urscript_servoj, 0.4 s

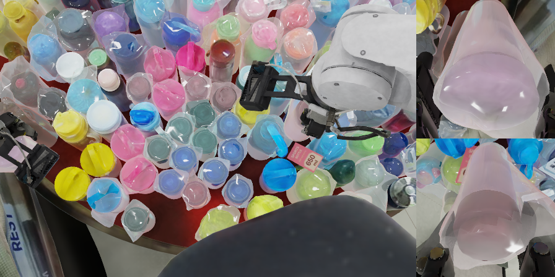R joints 71 -52 -56 -120 36 -2 67, 319 -203 353, 0 0 -100, 81 -59 0, 55. L joints 130 62 -103 -88 88 -36 36, 449 327 257, 0 0 -100, -62 79 0, 85. Camera 194 21 1049, 20 -7 -98, -31 -95 0
servoj([1.2448, -0.9100, -0.9730, -2.0974, 0.6259, -0.0390, 1.1631]) # right
rq_move(139) # right
servoj([2.2675, 1.0808, -1.8049, -1.5381, 1.5349, -0.6196, 0.6328]) # left
rq_move(74) # left

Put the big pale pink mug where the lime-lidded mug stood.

rq_move(225) # right
servoj([2.3917, 1.0583, -1.8195, -1.5435, 1.5002, -0.5778, 0.5109]) # left
rq_move(160) # left
